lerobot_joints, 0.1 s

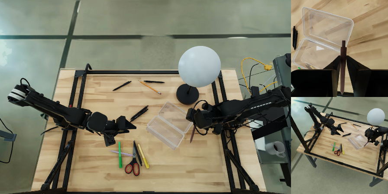R joints 14 62 46 -58 8 124, -30 -248 136, 7 31 -95, -36 -88 -31, 11. L joints -19 70 42 -2 -17 81, -75 91 216, 0 -88 -47, -1 -47 88, 79. Camera -284 14 1024, 42 0 -91, 0 -100 0
{"right_j1.pos": 14.1, "right_j2.pos": 62.0, "right_j3.pos": 46.1, "right_j4.pos": -58.0, "right_j5.pos": 7.5, "right_j6.pos": 124.4, "right_grip.pos": 14, "left_j1.pos": -18.7, "left_j2.pos": 69.6, "left_j3.pos": 41.7, "left_j4.pos": -1.7, "left_j5.pos": -16.6, "left_j6.pos": 81.0, "left_grip.pos": 99}

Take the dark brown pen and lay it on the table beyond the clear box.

{"right_j1.pos": 14.8, "right_j2.pos": 60.7, "right_j3.pos": 40.5, "right_j4.pos": -64.6, "right_j5.pos": 2.7, "right_j6.pos": 131.1, "right_grip.pos": 0, "left_j1.pos": -18.7, "left_j2.pos": 69.6, "left_j3.pos": 41.7, "left_j4.pos": -1.7, "left_j5.pos": -16.6, "left_j6.pos": 81.0, "left_grip.pos": 100}
